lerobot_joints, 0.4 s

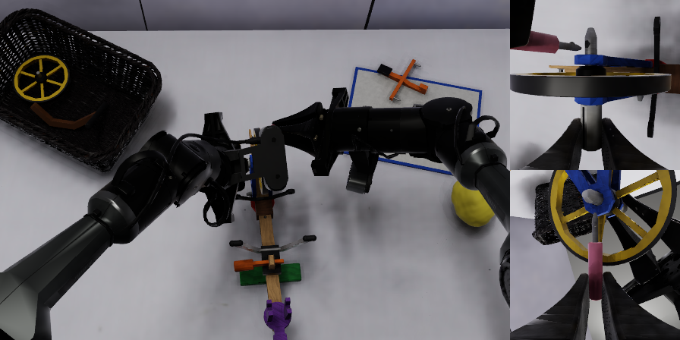R joints 16 119 -79 86 62 76, 416 -18 179, 15 92 -37, -93 26 26, 8. L joints -36 106 -77 8 37 49, 391 48 124, 45 -20 -87, -89 -12 -44, 13. Camera 28 14 931, 40 0 -92, 1 -100 0
{"right_j1.pos": 15.5, "right_j2.pos": 119.3, "right_j3.pos": -79.3, "right_j4.pos": 86.0, "right_j5.pos": 61.9, "right_j6.pos": 75.6, "right_grip.pos": 8, "left_j1.pos": -35.9, "left_j2.pos": 105.6, "left_j3.pos": -77.4, "left_j4.pos": 8.0, "left_j5.pos": 36.6, "left_j6.pos": 49.4, "left_grip.pos": 13}

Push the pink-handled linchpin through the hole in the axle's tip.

{"right_j1.pos": 15.3, "right_j2.pos": 119.2, "right_j3.pos": -79.2, "right_j4.pos": 85.9, "right_j5.pos": 61.9, "right_j6.pos": 75.3, "right_grip.pos": 0, "left_j1.pos": -35.8, "left_j2.pos": 105.5, "left_j3.pos": -77.1, "left_j4.pos": 8.5, "left_j5.pos": 35.5, "left_j6.pos": 49.7, "left_grip.pos": 0}
